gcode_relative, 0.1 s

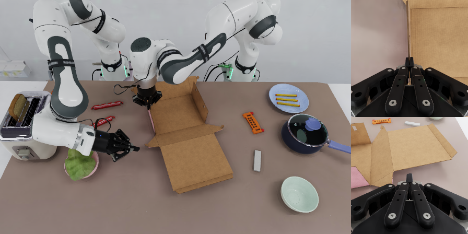R 663 -172 143, -6 85 -53, 100 7 0, 0. L 426 -144 99, -2 -1 -100, -26 96 -1, 4. Camera 1052 -32 900, -58 1 -81, 0 100 2

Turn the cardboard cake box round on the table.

T1 G91 G1 X-0.4 Y-0.1 Z0.1
T2 G91 G1 X-2.4 Y-0.7 Z-0.2 A-0.1 B0.0 C-1.0 S0.4
